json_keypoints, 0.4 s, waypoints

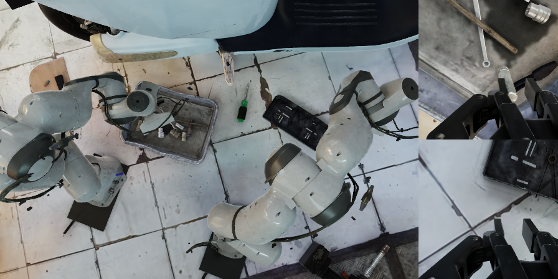R 558 -547 136, -4 18 -98, -7 98 18, 30. L 324 213 63, 14 16 -98, -73 69 0, 30. Camera 118 -171 1338, 13 8 -99, 35 -94 -3
{"right": {"points": [562.6, -567.8, 253.9, 560.0, -571.4, 131.4, 556.5, -521.9, 140.4]}, "left": {"points": [307.2, 193.6, 180.3, 306.3, 229.6, 63.1, 342.3, 195.4, 62.9]}}

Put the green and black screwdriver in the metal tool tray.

{"right": {"points": [548.0, -521.7, 248.2, 547.8, -543.7, 123.0, 541.0, -461.2, 136.6]}, "left": {"points": [302.3, 190.7, 209.7, 281.8, 244.9, 92.6, 356.4, 173.6, 92.0]}}
